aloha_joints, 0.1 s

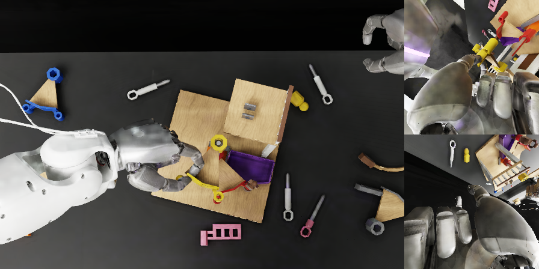R joints 101 -51 -16 70 -81 13 7, 583 -268 250, 2 26 -97, -100 6 0, 30, tips -50 -75 196, -46 -112 196, -26 -77 96, -8 -80 90, 10 -86 79. L joints 106 -57 -36 107 -69 -4 19, 346 51 226, -38 -60 -70, 88 -48 -6, 2, tips -41 90 187, -40 98 187, -25 79 99, -6 81 93, 14 87 84. Camera 260 33 1030, 20 0 -98, 2 -100 0
[1.854, -0.988, -0.627, 1.861, -1.210, -0.071, 0.328, 0.02, -0.041, 0.090, 0.187, -0.040, 0.098, 0.187, -0.025, 0.079, 0.099, -0.006, 0.081, 0.093, 0.014, 0.087, 0.084, 1.763, -0.896, -0.280, 1.222, -1.417, 0.220, 0.127, 0.31, -0.050, -0.075, 0.196, -0.046, -0.112, 0.196, -0.026, -0.077, 0.096, -0.008, -0.080, 0.090, 0.010, -0.086, 0.079]

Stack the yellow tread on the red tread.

[1.848, -0.983, -0.629, 1.855, -1.211, -0.074, 0.328, 0.00, -0.041, 0.089, 0.188, -0.041, 0.099, 0.188, -0.025, 0.079, 0.099, -0.006, 0.081, 0.093, 0.014, 0.087, 0.084, 1.763, -0.896, -0.280, 1.222, -1.417, 0.220, 0.127, 0.33, -0.049, -0.075, 0.196, -0.046, -0.111, 0.196, -0.026, -0.077, 0.096, -0.008, -0.080, 0.090, 0.010, -0.086, 0.079]
